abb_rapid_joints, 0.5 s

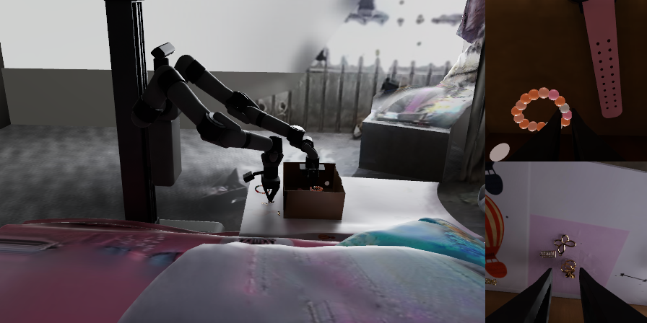R joints -54 26 -69 -79 -55 -51 -58, 417 -59 25, -1 0 -100, -17 98 0, 27. L joints -49 -8 -35 -35 -47 24 -73, 584 60 28, -1 0 -100, -100 -3 1, 10. Camera 485 -1816 819, -10 93 -34, 99 10 0
T_ROB_R: MoveAbsJ [-53.9,26.4,-68.6,-78.9,-54.7,-50.7,-57.5], vmax, fine, tool0;
T_ROB_R: g_MoveTo 27.1;
T_ROB_L: MoveAbsJ [-48.9,-7.8,-35.2,-34.6,-47.3,24.1,-73.5], vmax, fine, tool0;
T_ROB_L: g_MoveTo 10.1;

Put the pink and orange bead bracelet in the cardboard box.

T_ROB_R: MoveAbsJ [-53.8,26.1,-68.5,-78.5,-55.0,-50.7,-57.4], vmax, fine, tool0;
T_ROB_R: g_MoveTo 26.9;
T_ROB_L: MoveAbsJ [-46.8,-9.7,-31.5,-34.0,-52.4,23.2,-72.7], vmax, fine, tool0;
T_ROB_L: g_MoveTo 21.1;
